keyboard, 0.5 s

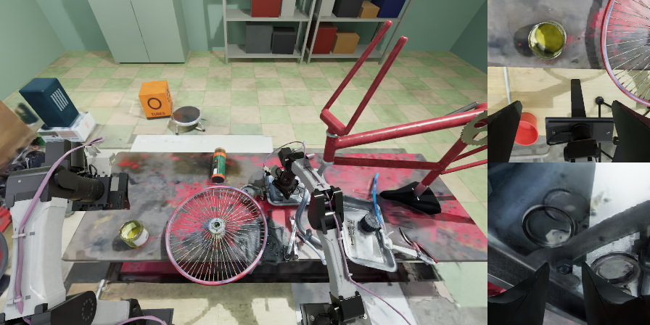R 225 868 538, -8 100 4, 63 2 78, 31. L -385 560 308, -1 89 46, 100 0 4, 87. Camera 881, 1 76 65, 100 -1 0

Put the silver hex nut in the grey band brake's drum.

R> x31
